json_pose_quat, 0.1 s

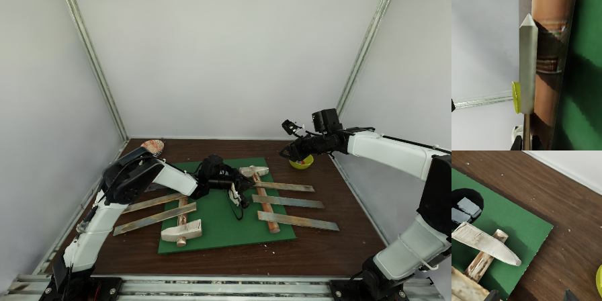R 413 -229 194, 56 49 -67, 66 -75 0, 46. L 344 -100 79, 15 -96 -25, -4 25 -97, 5. Camera -167 7 665, 77 0 -63, 1 -100 1
{"right": {"position": [0.413, -0.229, 0.194], "rotation": [0.143, -0.853, -0.324, -0.383], "gripper": 0.046}, "left": {"position": [0.344, -0.100, 0.079], "rotation": [0.048, -0.061, 0.788, -0.611], "gripper": 0.005}}

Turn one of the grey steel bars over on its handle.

{"right": {"rotation": [0.143, -0.854, -0.323, -0.382]}, "left": {"position": [0.344, -0.099, 0.117], "rotation": [0.047, -0.062, 0.789, -0.610], "gripper": 0.000}}
